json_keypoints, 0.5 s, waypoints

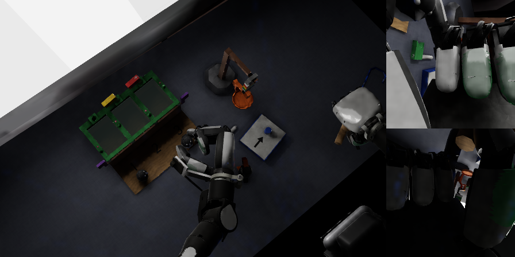R 240 -288 90, 5 25 -97, -96 28 3, 19, tips 30 95 69, 32 49 73, 19 75 5, 35 73 -7, 50 72 -24. L 463 46 83, 59 20 -78, 34 -94 2, 28, tips 39 -105 66, 38 -51 69, 19 -76 8, 34 -74 -5, 46 -74 -24. Camera 274 178 1218, 17 -14 -97, -62 -78 0
{"right": {"points": [234.8, -317.6, 205.9, 259.2, -293.6, 89.2, 221.4, -282.4, 90.2], "thumb": [29.6, 95.3, 68.7], "index": [31.8, 49.4, 73.3], "middle": [19.3, 75.4, 5.0], "ring": [35.3, 73.0, -7.2], "little": [49.7, 72.2, -24.1]}, "left": {"points": [392.1, 21.8, 176.5, 471.1, 23.0, 83.2, 454.6, 68.1, 82.1], "thumb": [38.5, -104.7, 65.9], "index": [37.9, -51.0, 68.7], "middle": [19.2, -75.9, 8.1], "ring": [34.0, -73.5, -5.4], "little": [45.8, -73.7, -24.1]}}

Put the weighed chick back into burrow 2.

{"right": {"points": [234.8, -317.5, 205.8, 249.9, -290.7, 89.4, 230.7, -285.0, 89.9], "thumb": [30.1, 95.7, 68.5], "index": [31.8, 49.5, 73.3]}, "left": {"points": [400.1, 70.7, 154.7, 474.5, 93.3, 62.8, 466.3, 111.5, 62.8], "thumb": [38.5, -105.3, 66.0], "index": [37.9, -50.6, 68.8]}}
